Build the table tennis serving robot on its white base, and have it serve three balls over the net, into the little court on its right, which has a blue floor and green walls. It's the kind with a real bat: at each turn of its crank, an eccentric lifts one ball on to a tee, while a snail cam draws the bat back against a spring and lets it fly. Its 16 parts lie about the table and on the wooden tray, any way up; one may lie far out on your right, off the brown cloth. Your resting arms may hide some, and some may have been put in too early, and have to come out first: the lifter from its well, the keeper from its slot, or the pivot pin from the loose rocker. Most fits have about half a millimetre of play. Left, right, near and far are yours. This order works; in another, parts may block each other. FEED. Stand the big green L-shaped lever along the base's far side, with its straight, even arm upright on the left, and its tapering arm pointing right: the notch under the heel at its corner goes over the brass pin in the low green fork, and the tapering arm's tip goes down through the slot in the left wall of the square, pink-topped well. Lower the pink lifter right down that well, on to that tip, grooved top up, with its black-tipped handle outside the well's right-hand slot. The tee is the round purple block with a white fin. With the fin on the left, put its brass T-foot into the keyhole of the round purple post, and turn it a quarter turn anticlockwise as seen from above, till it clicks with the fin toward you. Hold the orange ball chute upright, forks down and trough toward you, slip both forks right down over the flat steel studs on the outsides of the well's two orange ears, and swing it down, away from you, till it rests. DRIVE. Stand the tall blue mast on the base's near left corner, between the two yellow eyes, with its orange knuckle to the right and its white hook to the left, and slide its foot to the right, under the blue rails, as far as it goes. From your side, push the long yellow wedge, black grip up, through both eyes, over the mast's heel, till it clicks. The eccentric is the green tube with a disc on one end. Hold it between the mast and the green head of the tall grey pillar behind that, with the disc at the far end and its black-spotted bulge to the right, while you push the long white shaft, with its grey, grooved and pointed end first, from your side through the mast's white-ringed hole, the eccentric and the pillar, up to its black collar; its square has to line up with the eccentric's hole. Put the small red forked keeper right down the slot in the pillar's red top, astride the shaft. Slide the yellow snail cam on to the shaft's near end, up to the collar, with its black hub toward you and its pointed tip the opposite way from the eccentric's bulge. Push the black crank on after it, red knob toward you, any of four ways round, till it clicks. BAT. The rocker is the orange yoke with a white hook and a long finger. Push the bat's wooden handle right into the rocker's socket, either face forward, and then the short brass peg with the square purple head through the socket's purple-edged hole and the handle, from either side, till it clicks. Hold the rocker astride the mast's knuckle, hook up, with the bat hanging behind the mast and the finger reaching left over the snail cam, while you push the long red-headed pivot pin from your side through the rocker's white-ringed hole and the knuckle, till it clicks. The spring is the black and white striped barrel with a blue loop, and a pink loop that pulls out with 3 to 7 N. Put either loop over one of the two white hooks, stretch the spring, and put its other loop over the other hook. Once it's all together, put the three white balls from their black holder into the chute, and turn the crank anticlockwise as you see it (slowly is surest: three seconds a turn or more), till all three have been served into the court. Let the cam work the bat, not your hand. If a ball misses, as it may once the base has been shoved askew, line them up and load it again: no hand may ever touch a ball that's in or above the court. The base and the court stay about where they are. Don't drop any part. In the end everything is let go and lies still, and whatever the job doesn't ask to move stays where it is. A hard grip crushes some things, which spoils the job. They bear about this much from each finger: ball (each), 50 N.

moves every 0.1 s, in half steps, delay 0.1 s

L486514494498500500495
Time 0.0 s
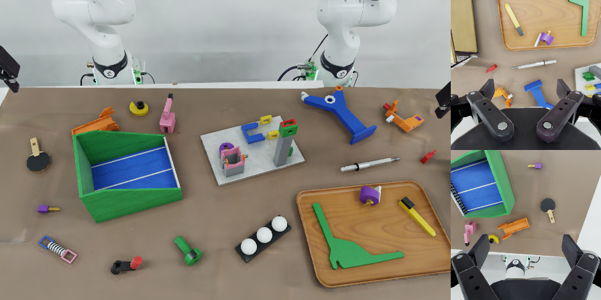C555 R388631372503599512400504494088e397587480 L627642372498600508400498493088e613588484

L472530487496498500495
L445552476494496500488
L423570469490494498492
L395588463486492498482
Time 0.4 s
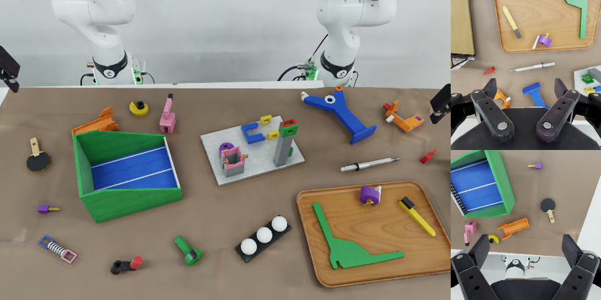C555 R388631372503599512400504494088e397587480 L622648369498600506400499492075e612588483

L379598458484492497489
L369606458480490497479
L367608458478490497490
L369612458476488495480
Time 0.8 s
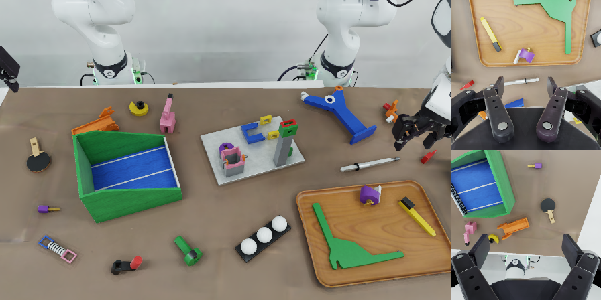C555 R388631372503599512400504494088e397587480 L602663361499600498401498488054e609588482

L375614458476488493490
L385618454476488493490
L392624450476488493500
L412626451476490493500
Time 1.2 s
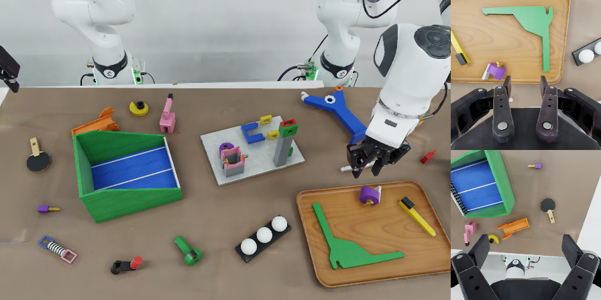C555 R388631372503599512400504494088e397587480 L582681354500599486402498482044e605590478

L428628452478490493500
L455620457482492493500
L473610461484494493500
L491590466488496496500
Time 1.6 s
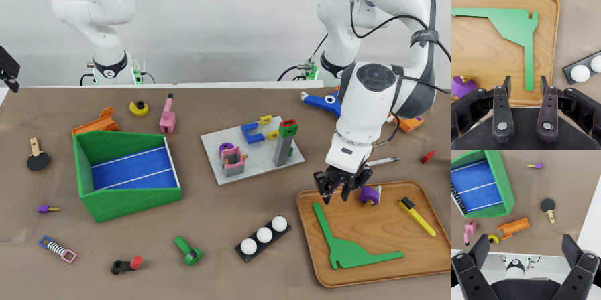C555 R388631372503599512400504494088e397587480 L572701348503597478402498479044e601594470

L501572472492498496500
L507542480494498498500
L506516486494498496500
L504498490494498496500
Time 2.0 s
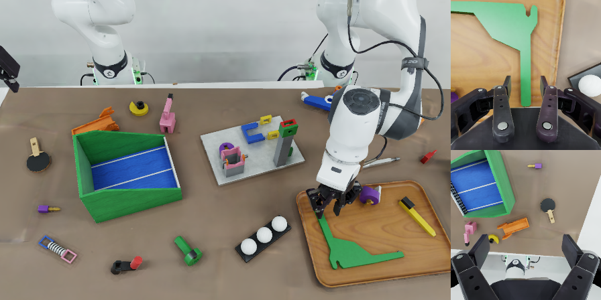C555 R388631372503599512400504494088e397587480 L572711345503597477403498478044e600598464

L504490492494498496500
L502490492494500496500
L502490492
L502492496
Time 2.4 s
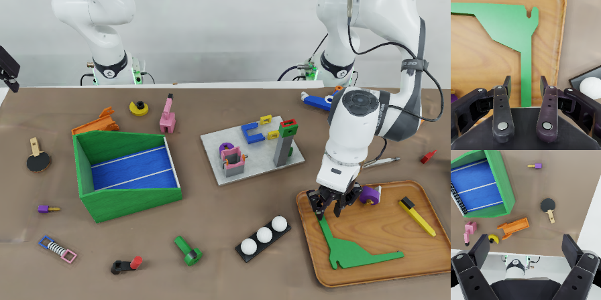C555 R388631372503599512400504494088e397587480 L572711345504597476403498478044e600598464

L502494498
L502496500
L502496502
L502496502
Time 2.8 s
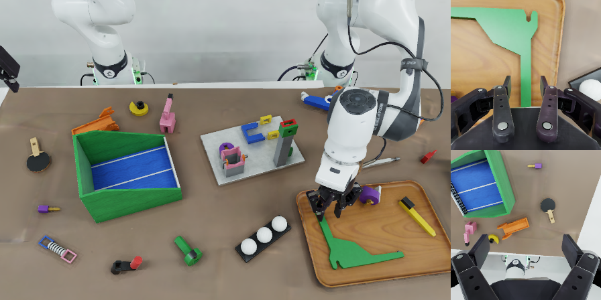C555 R388631372503599512400504494088e397587480 L572710344505596474403499478044e600598464

L502498504
L502498504
L502500504
L502500504
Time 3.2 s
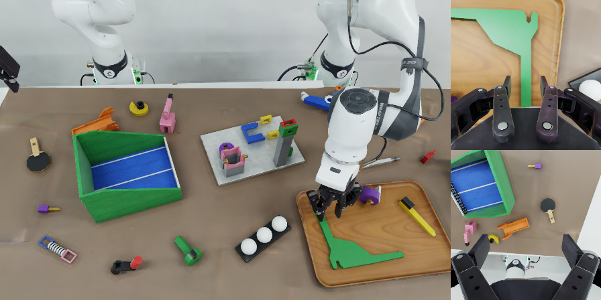C555 R388631372503599512400504494088e397587480 L572710344505596474403499478044e600598464

L502500504
L502502504
L502502504
L502502504
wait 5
L498514496
L498528492
L498542486
L497556480
L495560476
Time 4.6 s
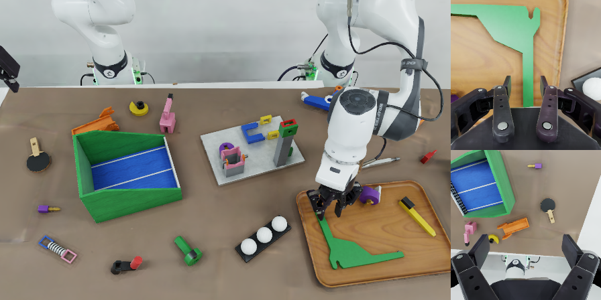C555 R388631372503599512400504494088e397587480 L573712345506596474402500478044e600598463

L493560474
L493552474
L493542474
L493528474
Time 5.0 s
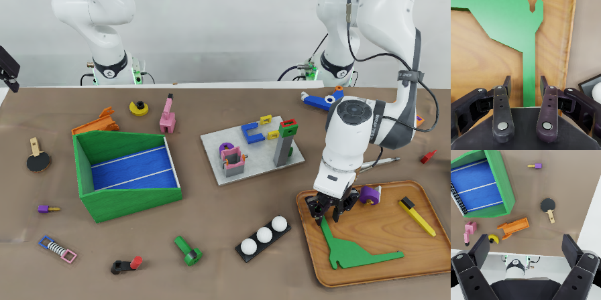C555 R388631372503599512400504494088e397587480 L573719344505597475402500478044e599600460

L493518474
L493512476
L493510476
L493512476
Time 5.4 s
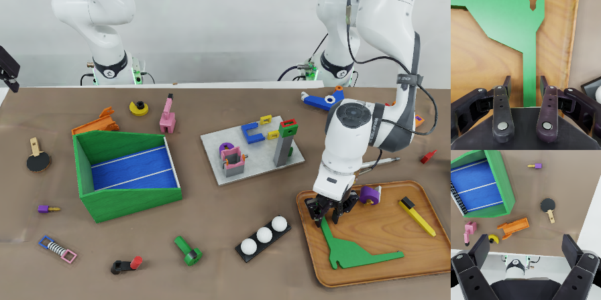C555 R388631372503599512400504494088e397587480 L573720344505597475402500478044e599601459

L493512478
L495512484
L496508490
L498502496500500502460
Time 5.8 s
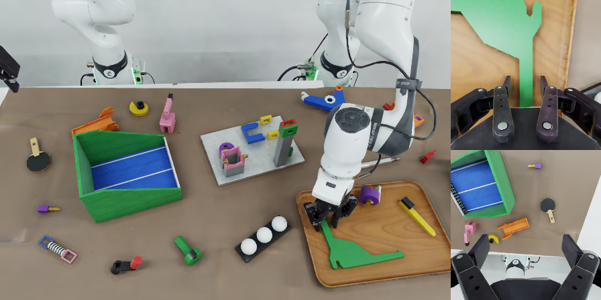C555 R388631372503599512400504494088e397587480 L572722341505596474403499478044e599603457

L500496500500500502460
L500494504502500502460
L500498508502500502473
L500498508502500502481
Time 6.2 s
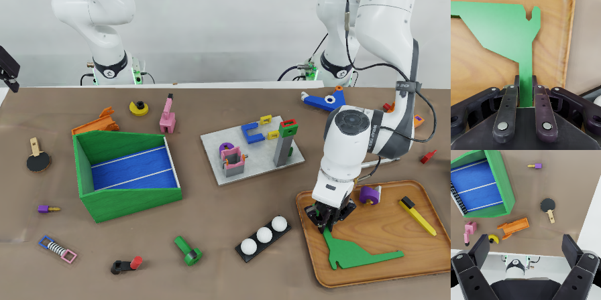C555 R388631372503599512400504494088e397587480 L572722340505596474403499478019e598603457

L500498508502500502481
L500498508502500502481
L500498508
L500498508
L500498508
L500498508
L500498508
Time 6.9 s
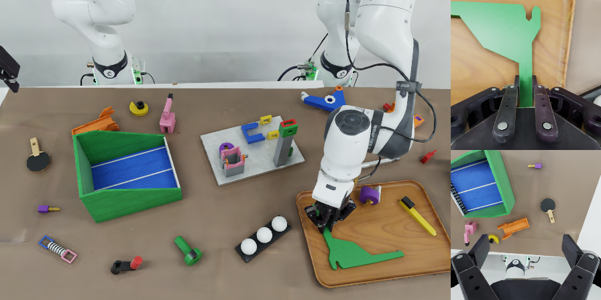C555 R388631372503599512400504494088e397587480 L572722340505596474403499477019e599603457

L500500508
L500500508
L500500508
L500500508
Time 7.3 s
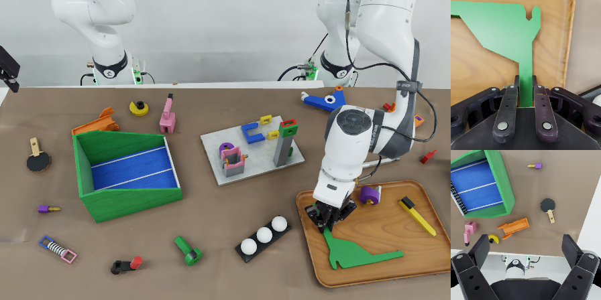C555 R388631372503599512400504494088e397587480 L572721340504596474403498477019e599603457

L500500506
hold
hold
hold
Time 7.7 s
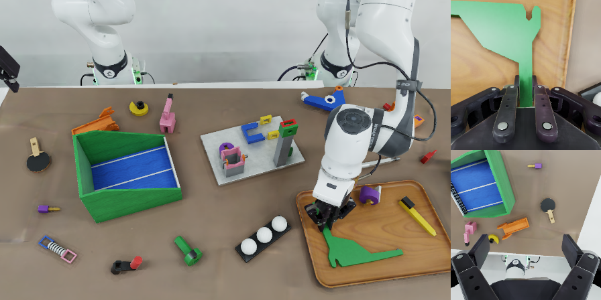C555 R388631372503599512400504494088e397587480 L572721341504597475403498478019e599603457

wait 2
L500478500
L500458500
L500430500
L500408496
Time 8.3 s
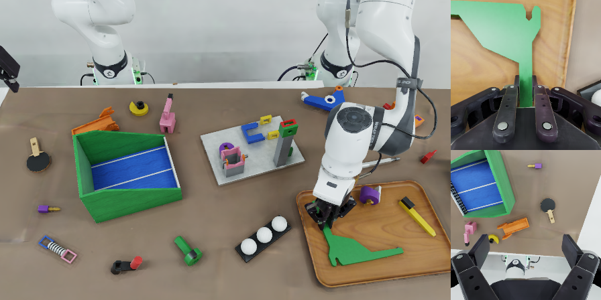C555 R388631372503599512400504494088e397587480 L572719342504597476403499477019e599601459

L488408498498508496490
L474418501498514494490
L452424512500530486490
L433428522501542478490
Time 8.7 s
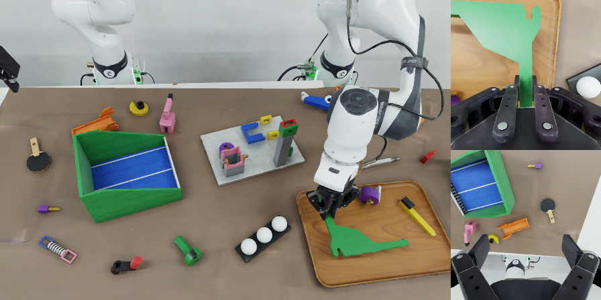C555 R388631372503599512400504494088e397587480 L569706345505597477401501483019e599597465

L421422533501558468490
L419412541499568460490
L426408546497576456490
L436406548498578454490
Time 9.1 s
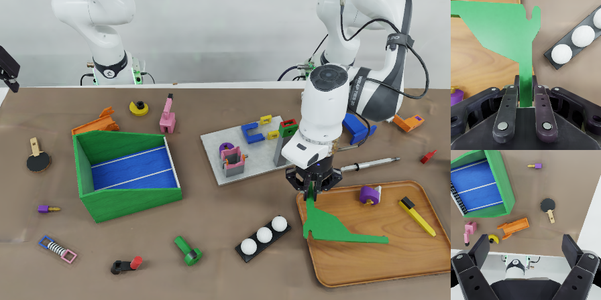C555 R388631372503599512400504494088e397587480 L557698353510597478402513512019e597595470

L448410548498578452490
L456414549498578450490
L460420547496578450490
L462424547496578448490
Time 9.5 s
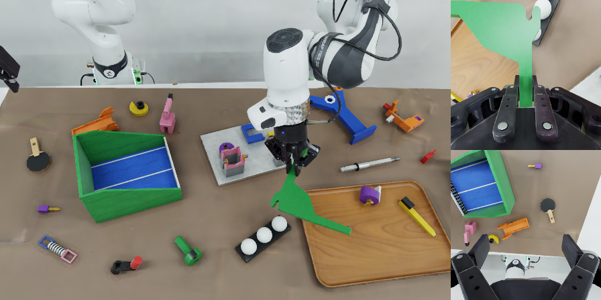C555 R388631372503599512400504494088e397587480 L545685366523594474424534555019e595591479

L468428549496576448490
L472428549494576446490
L476430549494576446490
L478430547492576446490
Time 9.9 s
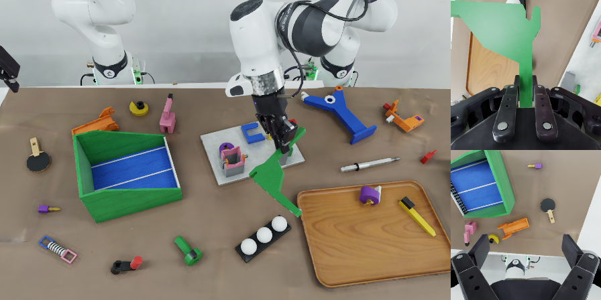C555 R388631372503599512400504494088e397587480 L539677377534587465462547580019e594589487

L482432547492574444490
L485432546490572442490
L488436546490572440490
L491438544488570440490
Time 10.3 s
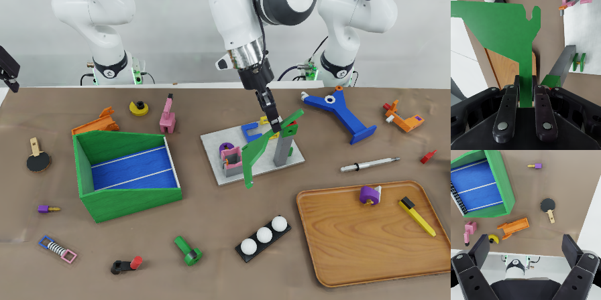C555 R388631372503599512400504494088e397587480 L536670387542577451509550586019e596586496

L495442542488570440490
L499444540486568438490
L505448536484568435490
L509452534482566435490
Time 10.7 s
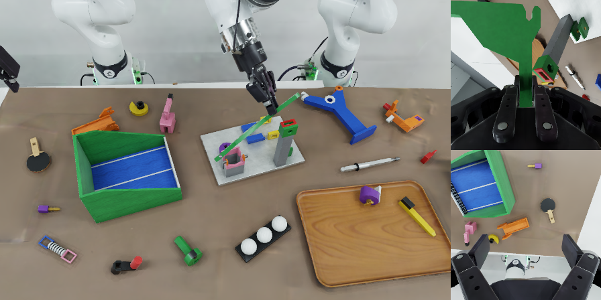C555 R388631372503599512400504494088e397587480 L535666395545564438548542577019e598585504

L519460531480564433490
L525468527480564433490
L534480515480558439490
L538492507480554445490
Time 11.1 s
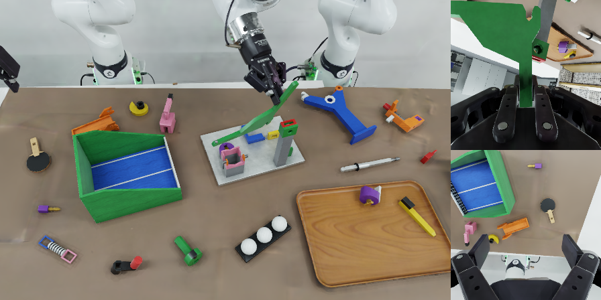C555 R388631372503599512400504494088e397587480 L541664402543543420583518554019e603585514

L540498495481546457490
L536504489483538465490
L523504485487528478490
L509504480490522488490
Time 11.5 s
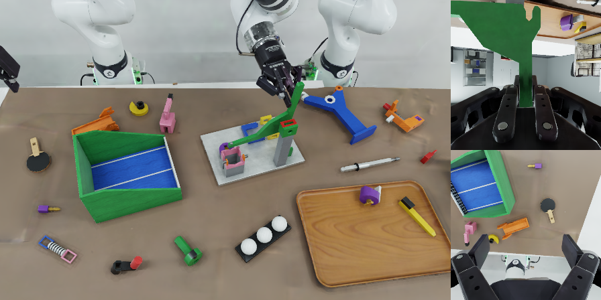C555 R388631372503599512400504494088e397587480 L550669403537529412592500539019e607585520

L489510482492518496490
L479518481492514502490
L473510483492512506490
L467502481494512508490
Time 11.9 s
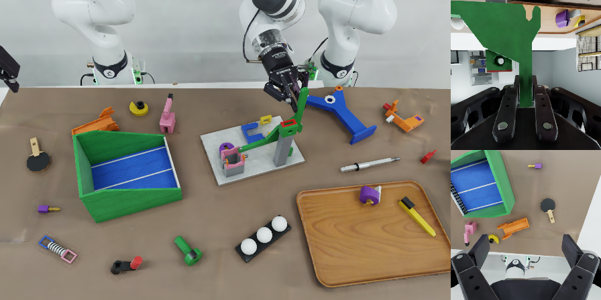C555 R388631372503599512400504494088e397587480 L554673403536527411593496536019e607585520

L461494481494510508490
L459488479494510508490
L459488479494510508490
L459488479494510508490
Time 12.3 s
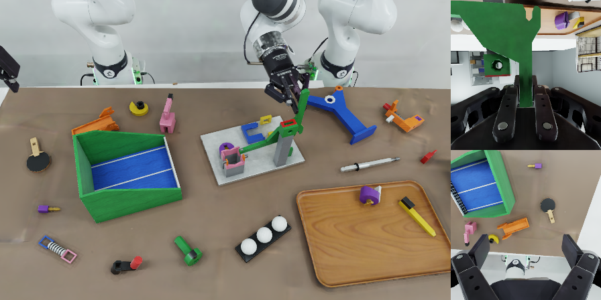C555 R388631372503599512400504494088e397587480 L554674403535527410593496535019e607585520

L465490481494508508490
L475494483496506506490
L484498489
L494500494
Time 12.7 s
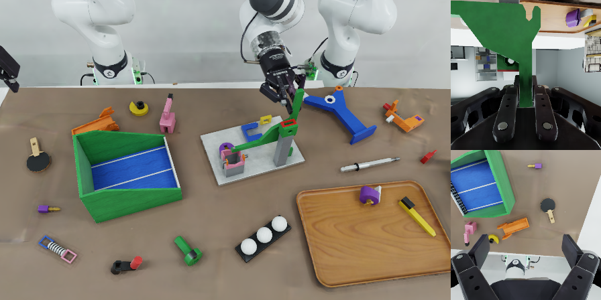C555 R388631372503599512400504494088e397587480 L549673401531525408595500532019e606585519

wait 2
L502498502
L502498502
L502498502
L502498502
L502498502
L502498502
L502498502
L502498502
L502498502
L502498502
L502498502
L502498502
L502498502
L504502504502498498490
L506508506
L506512506
L504516506
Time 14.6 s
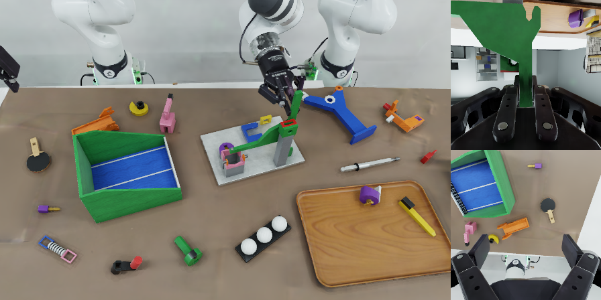C555 R388631372503599512400504494088e397587480 L549673400531525408595500532019e605585518

L504514506
L502512504
L500510504
L500510504
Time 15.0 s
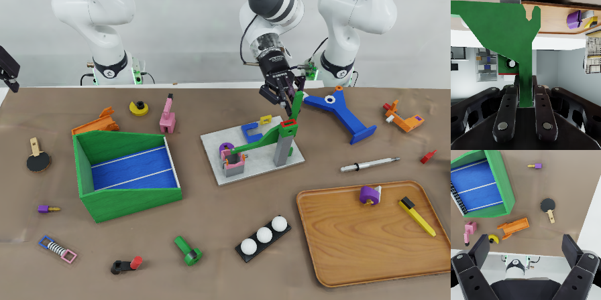C555 R388631372503599512400504494088e397587480 L550674400531526408595500532019e605585518

L498510504
L498510504
L498508502
L498508502
L498506502
L498504502
hold
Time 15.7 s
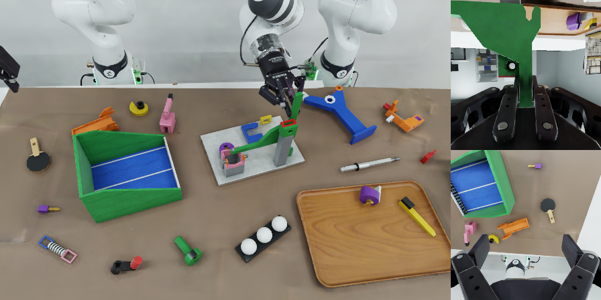C555 R388631372503599512400504494088e397587480 L549675401531526409595499532019e605585517

hold
hold
hold
hold
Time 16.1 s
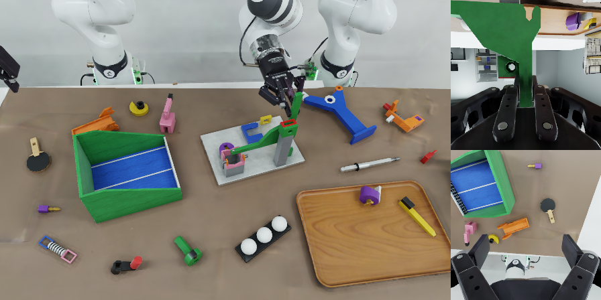C555 R388631372503599512400504494088e397587480 L549675401531525409595499532019e605585517

hold
hold
hold
hold
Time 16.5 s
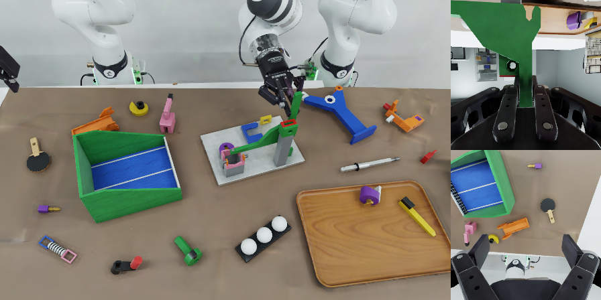C555 R388631372503599512400504494088e397587480 L549675401531525409595500532019e605585517

hold
hold
hold
hold
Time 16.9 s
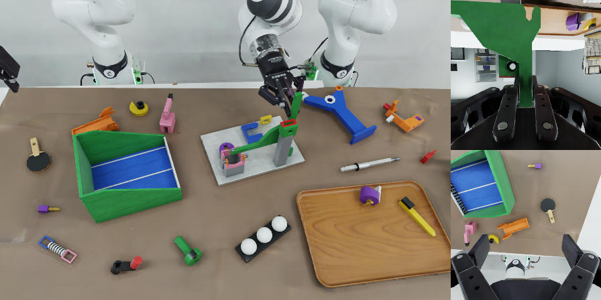C555 R388631372503599512400504494088e397587480 L549675401532526409594500533019e605585517

L502502500
L502504500
L502508500
L502510500
L502510498
L502510498
L500510498
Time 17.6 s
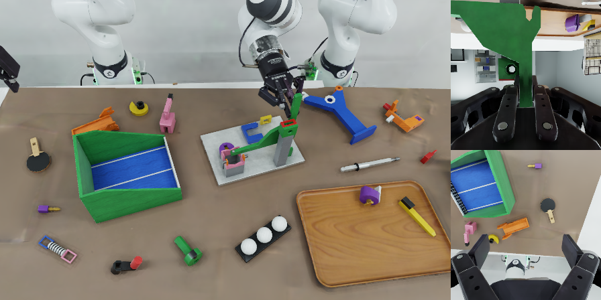C555 R388631372503599512400504494088e397587480 L549676401532526409594499533019e604585516

L500510498
L498514498
L498518498
L498516498
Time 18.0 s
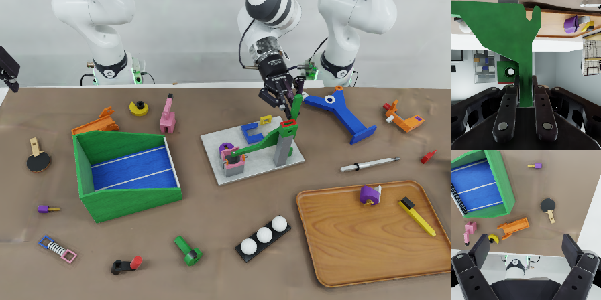C555 R388631372503599512400504494088e397587480 L550678401533526409594499534019e603585515

L496518498
L496520496
L496518496
L494518496
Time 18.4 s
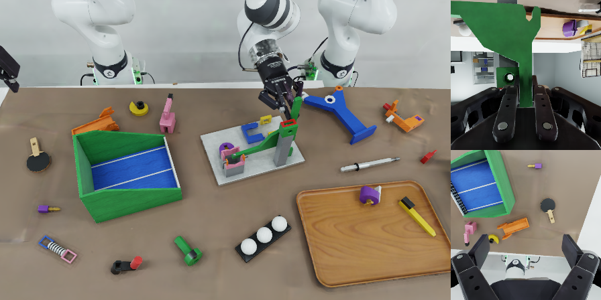C555 R388631372503599512400504494088e397587480 L550680401534527410594499535019e602585513

L494518494
L494516494
L494514492
L492512492
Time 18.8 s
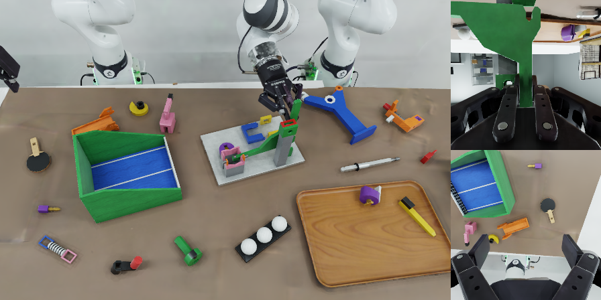C555 R388631372503599512400504494088e397587480 L550683402534528410594499535019e601585511

L492510490496504500490
L492508490496506500490
L492508490496506500490
L492510490496506500490
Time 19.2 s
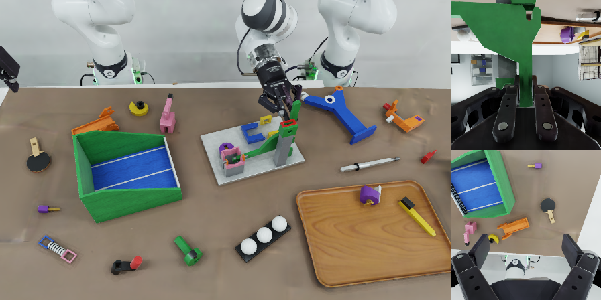C555 R388631372503599512400504494088e397587480 L550684402535527410593498536019e600585510

L492514490496506500490
L494518490498506500490
L494524490498506500490
L494528490498506502490
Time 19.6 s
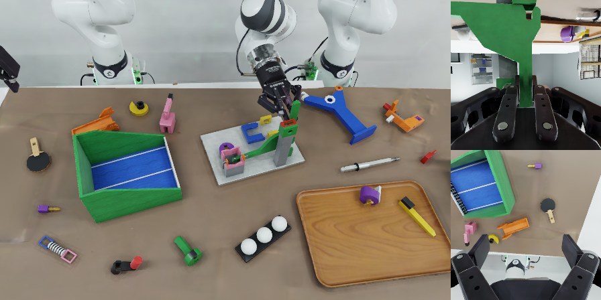C555 R388631372503599512400504494088e397587480 L550684402535526410593498536019e600585509

L496528490
L496530490
L496526490
L496524490
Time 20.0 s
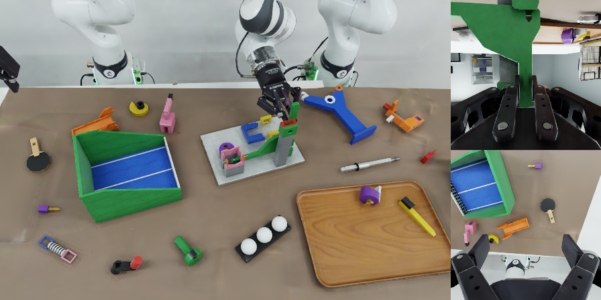C555 R388631372503599512400504494088e397587480 L550687402535527410593499536019e599585508

L496518490
L496514488498506500490
L496510488496506500490
L496514488496506500490
